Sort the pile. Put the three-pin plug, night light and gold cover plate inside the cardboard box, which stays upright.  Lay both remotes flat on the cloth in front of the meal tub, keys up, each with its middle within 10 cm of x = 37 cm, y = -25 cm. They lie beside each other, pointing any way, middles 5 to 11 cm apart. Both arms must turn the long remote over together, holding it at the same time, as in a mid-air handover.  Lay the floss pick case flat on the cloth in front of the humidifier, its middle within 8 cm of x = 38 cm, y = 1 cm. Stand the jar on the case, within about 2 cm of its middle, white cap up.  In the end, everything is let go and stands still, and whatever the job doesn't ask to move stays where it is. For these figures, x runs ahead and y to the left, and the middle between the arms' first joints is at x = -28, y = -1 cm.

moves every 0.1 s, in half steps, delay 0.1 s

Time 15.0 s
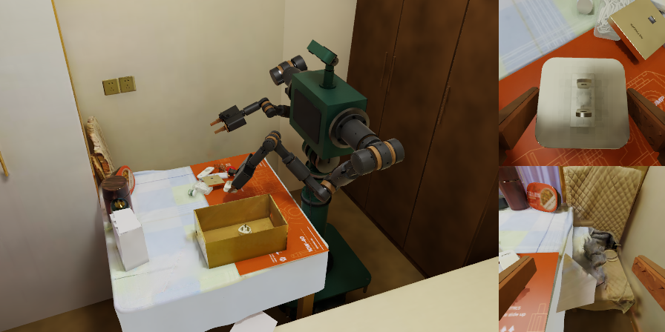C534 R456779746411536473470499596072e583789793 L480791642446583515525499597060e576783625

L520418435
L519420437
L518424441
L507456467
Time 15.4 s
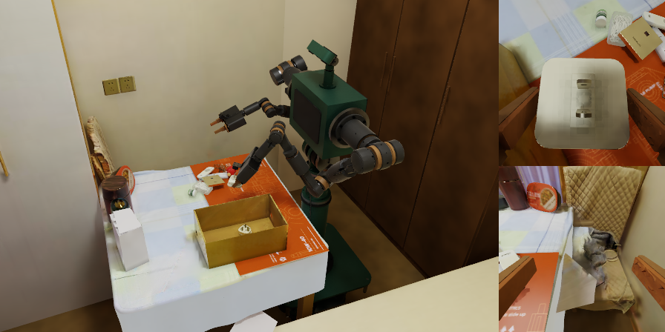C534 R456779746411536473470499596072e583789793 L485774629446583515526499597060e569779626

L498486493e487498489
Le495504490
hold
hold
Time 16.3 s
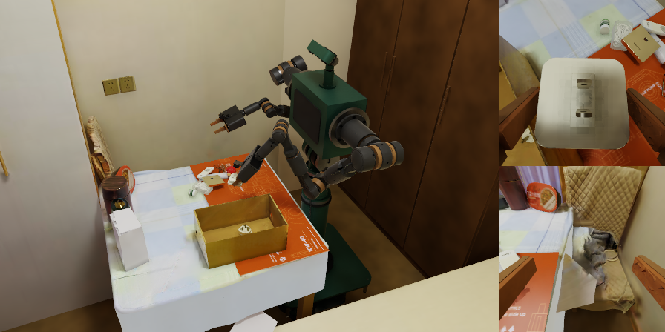C534 R456779746411536473470499596072e583789793 L484772626442580516528501596060e565780619

L480478421488512523490e467538362
L484466406485514525490e461526335
L489450397483514526490e459508317
L496436393481514525490e463486312
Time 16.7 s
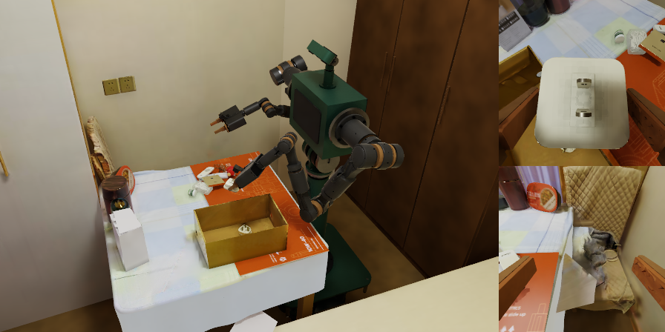C534 R456779746411536473470499596072e583789793 L481765607430570516537516592060e558786586

L505430398480514523490e467466318
L515428406481512519490e477452332
L520436422482512515490e487446358
L517448443485508512490e494452394
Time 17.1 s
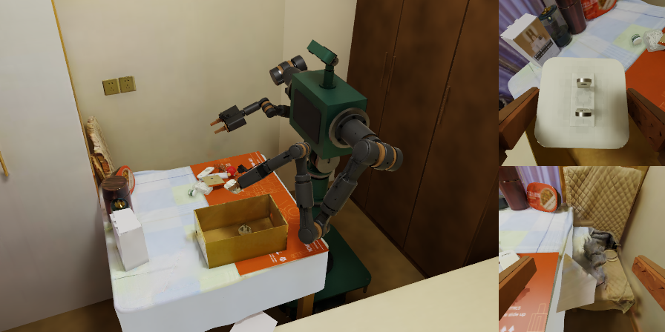C534 R456779746411536473470499596072e583789793 L484751589423562516543533584060e553780554

L512468464491504508490e498468438
L505488485e500486477
hold
hold
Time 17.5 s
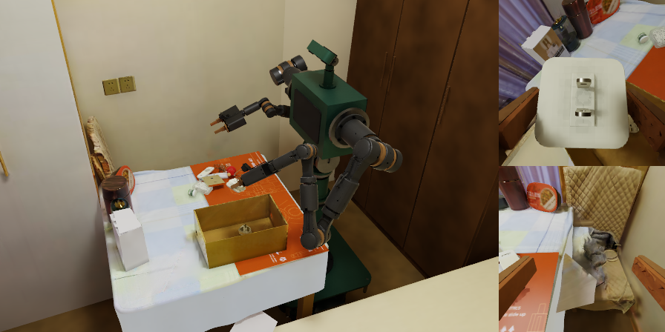C534 R456779746411536473470499596072e583789793 L485747584421559515543537582060e553775543

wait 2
L496504501497500497490e496498501
L487522502492504493490e497498503
L473542504486512487490e501502504
L463564502481518481490e500504506
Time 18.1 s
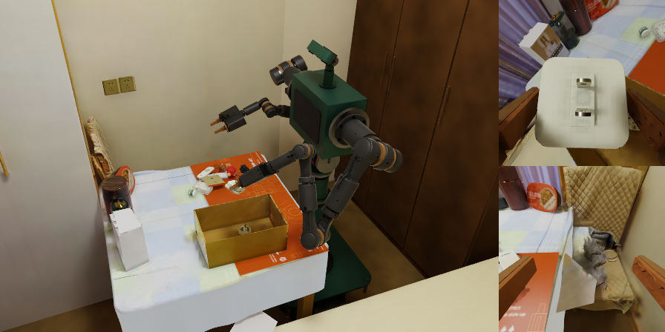C534 R456779746411536473470499596072e583789793 L483752584425565514549540577060e552775543

L460580501481520476490e501506509
L458596498483524471490e501504509
L462606500488530466490e501506511
L468610500496532467490e502506511
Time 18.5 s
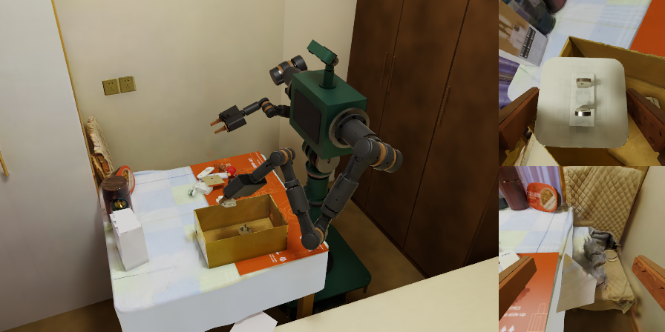C534 R456779746411536473470499596072e583789793 L474772585444581518571536560060e553776545

L476610502505534468490e504508512
L484608503512532470490e504508514
L491596508519530475490e504508514
L497584514522526480490e502506511
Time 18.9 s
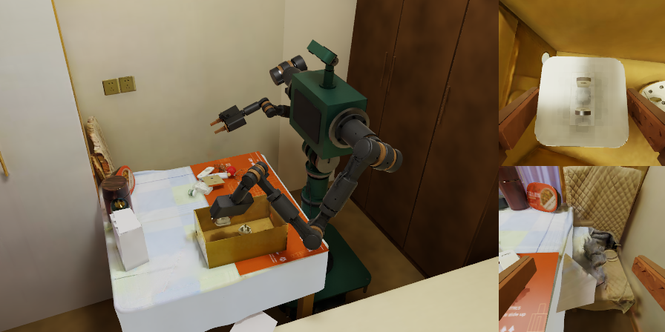C534 R456779746411536473470499596072e583789793 L470795586469588536590515540060e553777547

L499568515524520485490e502506511
L504552514523516489490e503504510
L502536511517512493490e502504507
L502520507511506498490e501502504
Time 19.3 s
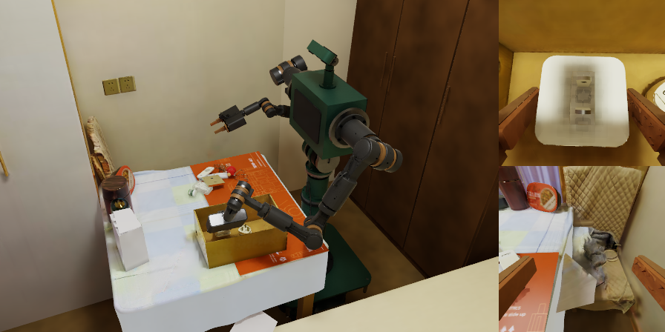C534 R456779746411536473470499596072e583789793 L470806588482584551595502530060e554778549

L501508503e501502503
hold
hold
hold
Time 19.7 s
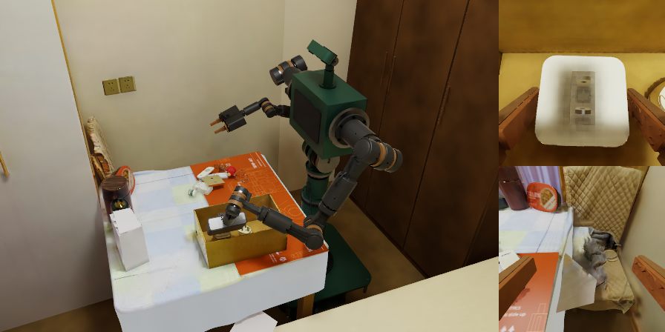C534 R456779746411536473470499596072e583789793 L471808589483582554596501529060e554779550

hold
L500508500
L500516500
L500518500501500498490
L500518500
L500512500503500499514
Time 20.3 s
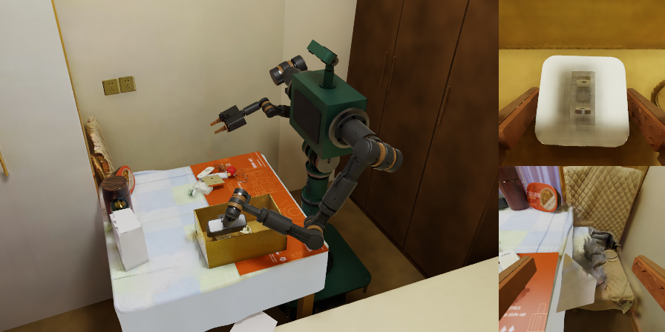C534 R456779746411536473470499596072e583789793 L470811589483582555596500529060e555779550

L500504500503500499513
L500500500500500500509
hold
hold
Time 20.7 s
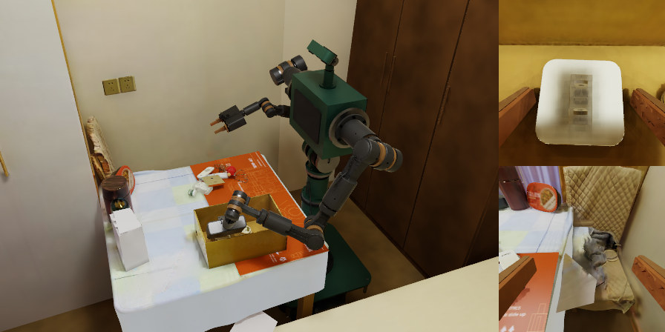C534 R456779746411536473470499596072e583789793 L471812589484582556596499529072e554779550

hold
L503472492
L506444487
L511418485500500500462
L518404485500500500462
L515398499500494500471
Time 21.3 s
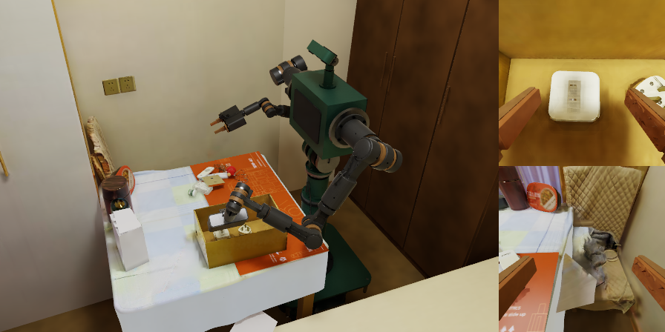C534 R456779746411536473470499596072e583789793 L474796587485581556596498528052e552776549

L513400513500490500482
L500414542499482496494
L490426566500472494500
L486434580503470492500
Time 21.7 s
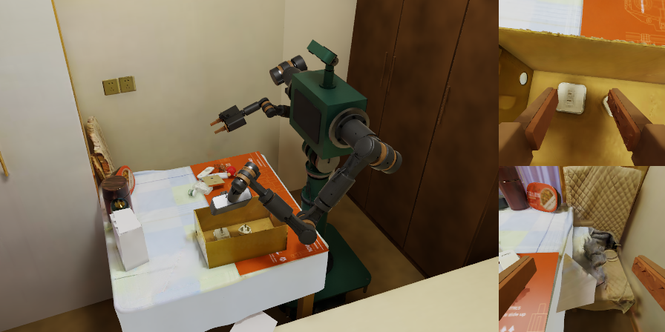C534 R456779746411536473470499596072e583789793 L474778594479582553590494544037e545771552

L482438583503470491500
L484440585501470492500
L484440585501468492500
L484440585501468490500
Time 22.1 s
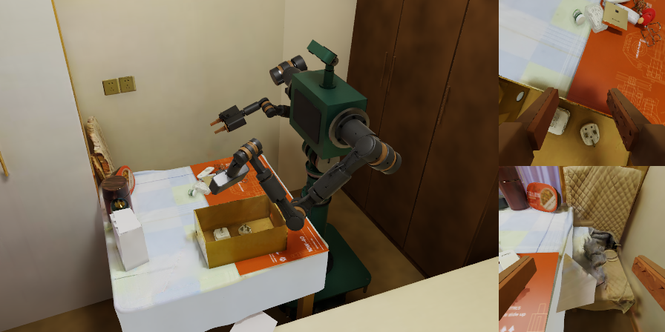C534 R456779746411536473470499596072e583789793 L471766611473583548576487564036e537765566

L484440583501470490500
L485442581501472492500
L484444577501472492500
L491466544501484496500
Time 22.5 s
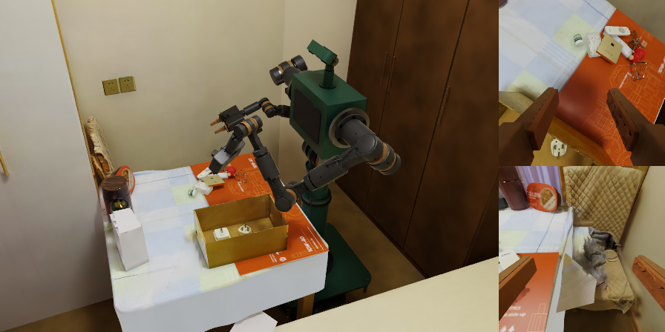C534 R456779746411536473470499596072e583789793 L467754628469585542557481580036e531758579

L499488515
hold
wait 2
L497514508503496497500e505510504
L490544530514482490500e521534518
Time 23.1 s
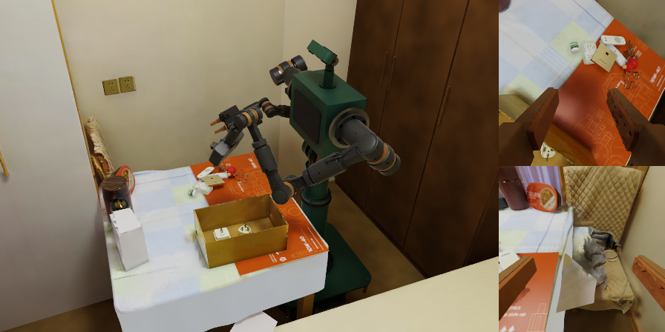C534 R456779746411536473470499596072e583789793 L467753631468585542556480581036e531758585

L484584560527468482500e543564536
L485618581536456474500e563584551
L494640593543448468500e582590562
L504644599543448466500e593586568
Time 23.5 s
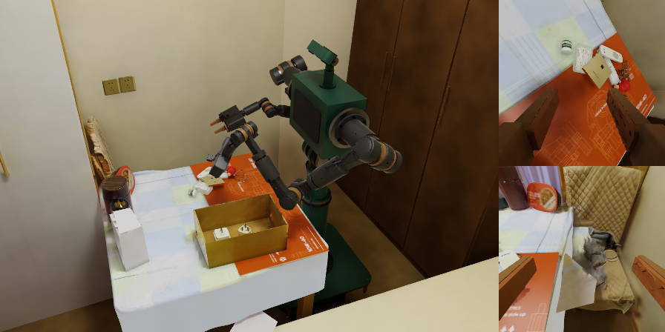C534 R456779746411536473470499596072e583789793 L463771643467579551528456586036e539768591

L514638596539450467500e597572569
L522618586533456471500e588556564
L525588568525466477500e574538550
L520554541516480484500e545520530
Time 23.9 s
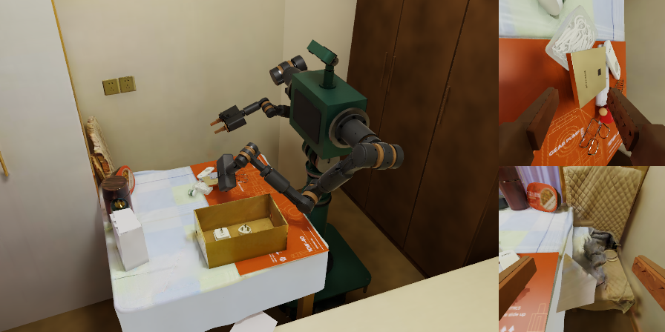C534 R456779746411536473470499596072e583789793 L465800663463571559483432571036e557782604

L509520516506494494500e517508512
L501504503
hold
hold
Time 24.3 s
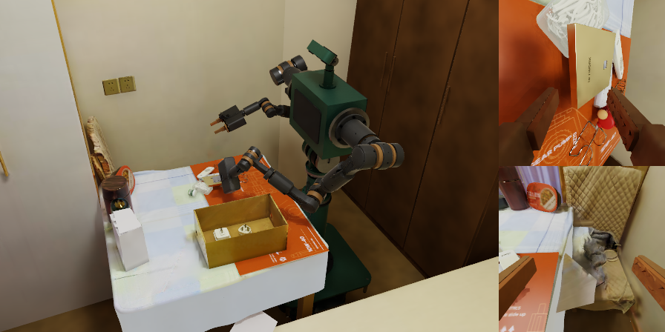C534 R456779746411536473470499596072e583789793 L466802665463570561479430568036e562784607

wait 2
L496508507
L492516512503500499500
L491518514
L491518514
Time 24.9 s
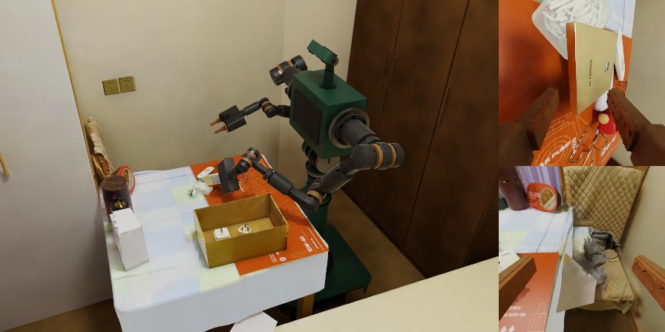C534 R456779746411536473470499596072e583789793 L465804667463570561479430568036e561784608

L491516514501500498500
L491516514
L490516516
L492516516
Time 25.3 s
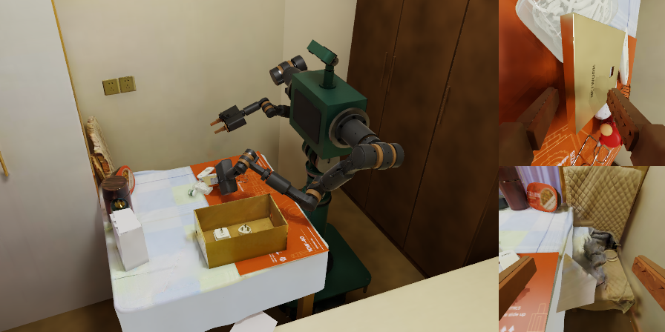C534 R456779746411536473470499596072e583789793 L463808671464570562478429568036e560783608

L495506509500500500488
L499496502500500500488
L501494498500500500484
L501494496500500500488
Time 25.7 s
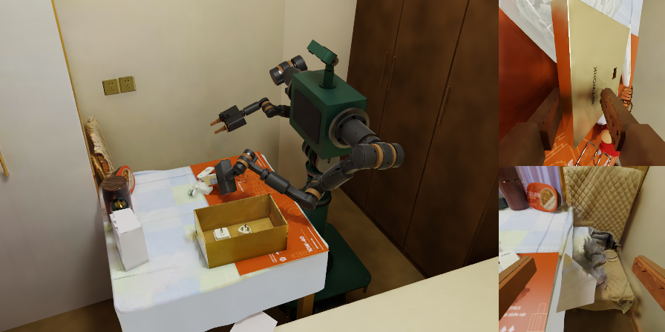C534 R456779746411536473470499596072e583789793 L463808672464570562478429567024e560782609

L500482500500500500488
L496472505500500500490
L494460511500500500484
L494454513500500500487
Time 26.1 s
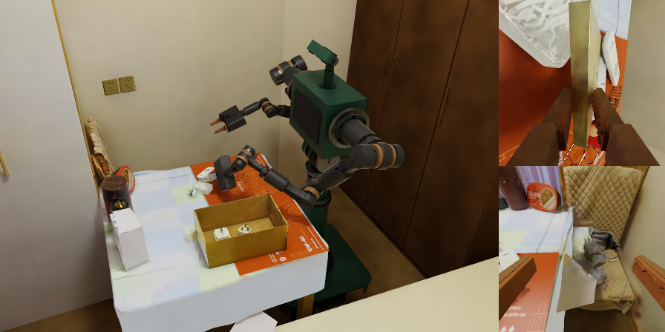C534 R456779746411536473470499596072e583789793 L462802673464570562477429567009e558780610

L494450506499500502492
L497448501499500502493
L506444481502500501493
L514436465
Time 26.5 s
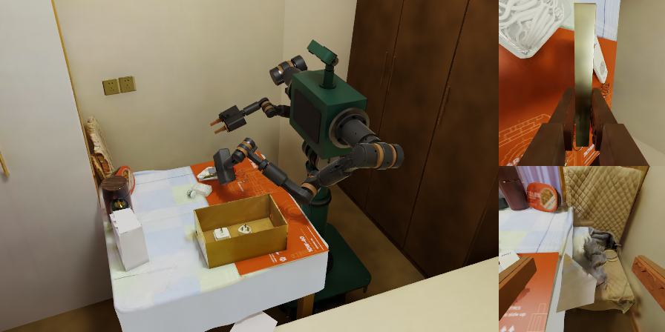C534 R456779746411536473470499596072e583789793 L462792672464570562478430568009e555777611

L516438459
L516444459
L508470475
L500492494
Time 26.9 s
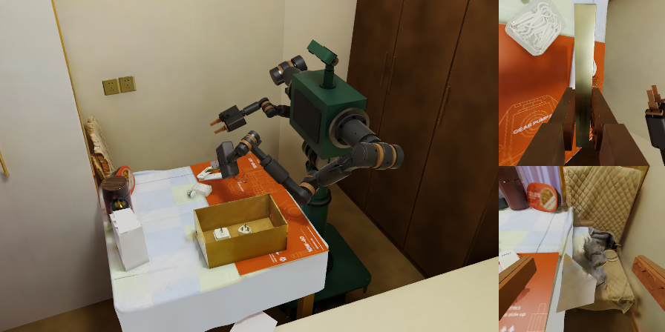C534 R456779746411536473470499596072e583789793 L465780665463569562479429567009e554776611

hold
hold
L493490478498492499492e496498499
L475466419499472496492e491492497
L462436345503446492492e483486494
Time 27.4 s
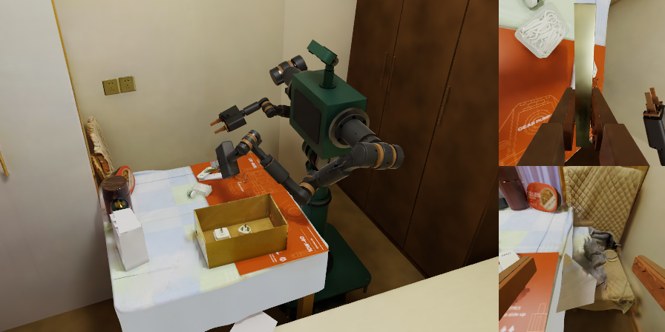C534 R456779746411536473470499596072e583789793 L464779660461570560474430566009e553776610

L471418289508422488492e478482490
L495414262515408486492e474478489
L526424262522404484492e474476491
L554444292527412484492e477476492
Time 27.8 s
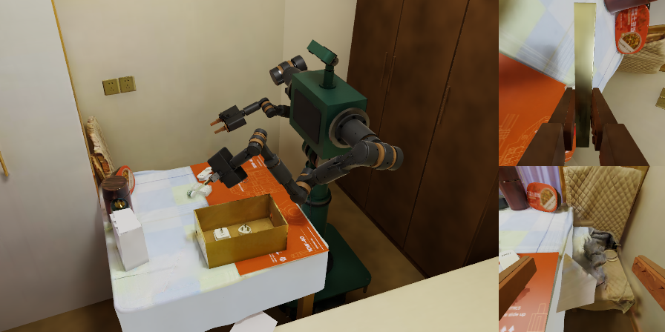C534 R456779746411536473470499596072e583789793 L462762608438573530431432524009e548772608

L560464343527428490493e483482494
L542480409518456496493e491490497
L517492470507484498493e494494498
L504498495
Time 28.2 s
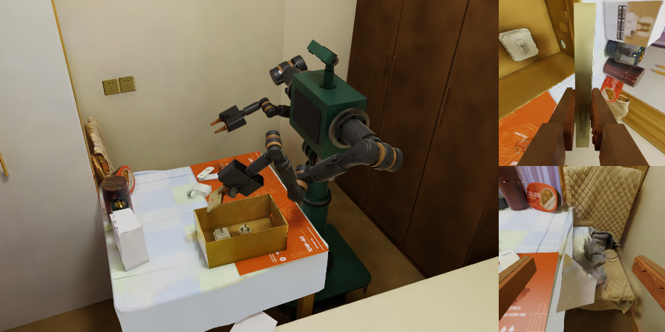C534 R456779746411536473470499596072e583789793 L471758585434573517425435489009e546770607

hold
hold
hold
L495522490498494495492e505508498
L484578465493480485492e526532492
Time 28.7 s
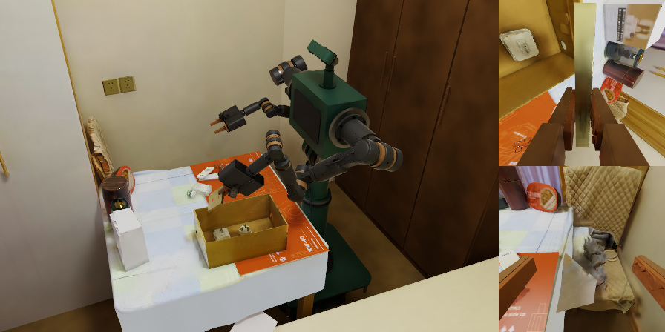C534 R456779746411536473470499596072e583789793 L471759585434574516425435488009e548772607

L483638439485466476492e551556488
L495670427477462473492e568566487
L509660436476468477493e567560489
L515610461484482484493e549538493
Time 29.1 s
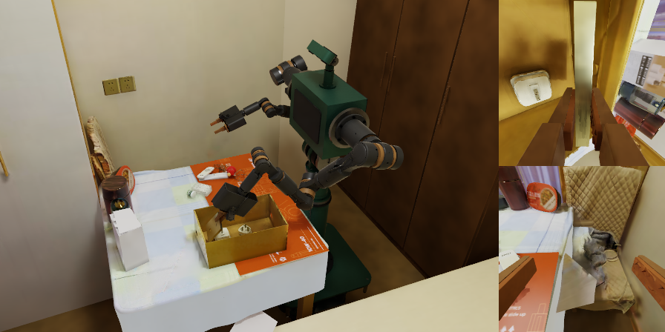C534 R456779746411536473470499596072e583789793 L468789571446584489420445475009e556780605

L509546486494494494493e520516498
L503508497
hold
hold
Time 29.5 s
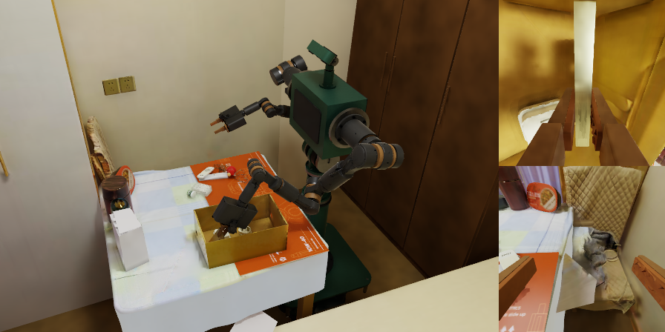C534 R456779746411536473470499596072e583789793 L470795569449585485419447475009e561784604

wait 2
L500510500
L500518500
L500520500503500499492
L500518500
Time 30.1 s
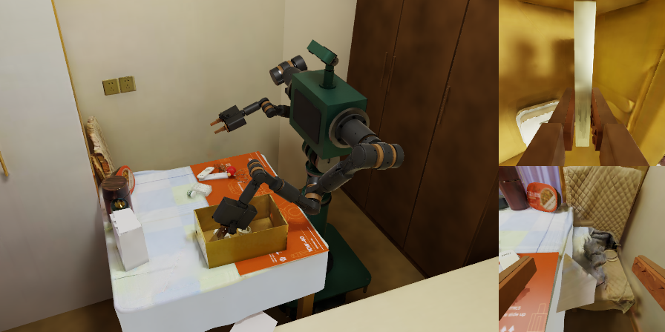C534 R456779746411536473470499596072e583789793 L469797570449585486419447475009e562784604

L500510500501500498526
L502504501501500498526
L500500500500500500520
L500500500500500500508
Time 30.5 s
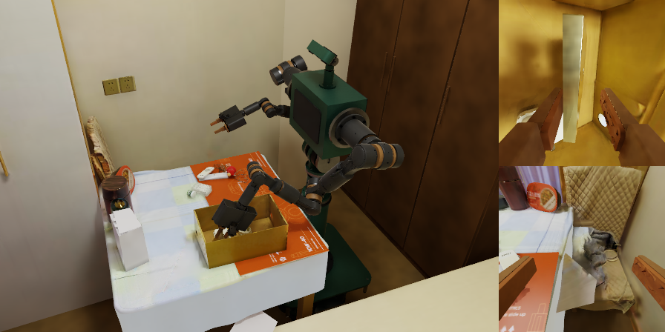C534 R456779746411536473470499596072e583789793 L469799570450585486419448475030e562785604

hold
hold
hold
L506510502
L511518504
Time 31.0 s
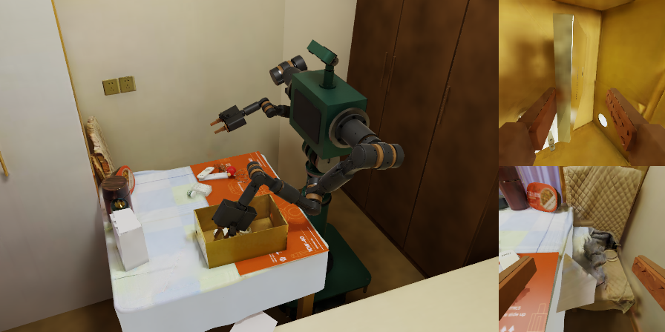C534 R456779746411536473470499596072e583789793 L469799570449585486419448475034e562785604

L513522505
L514522503
L514522503
L513522505
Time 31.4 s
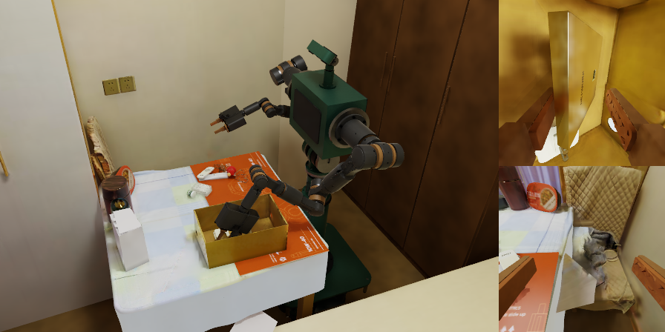C534 R456779746411536473470499596072e583789793 L472803570450585486418448474034e566787605

L513520505
L516520503
L520516505
L521512507
